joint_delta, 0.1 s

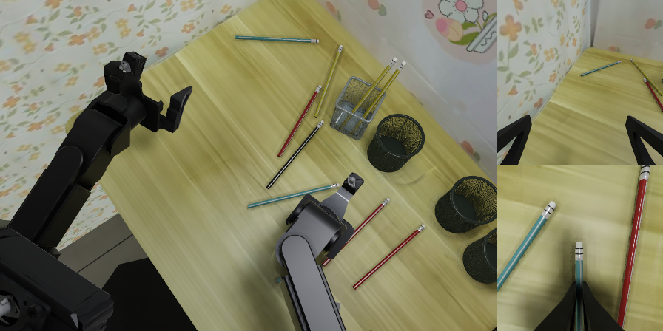R joints -19 19 54 -91 -29 -58 67, 503 -135 21, 33 -6 -94, -15 -99 1, 7. L joints -5 -5 1 105 5 1 -33, 550 234 152, 92 2 -39, 2 -100 0, 99. Torso joints 40. Base. Camera 253 -126 908, 29 18 -94, 52 -85 0

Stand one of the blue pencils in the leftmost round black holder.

R506507514450550468487493
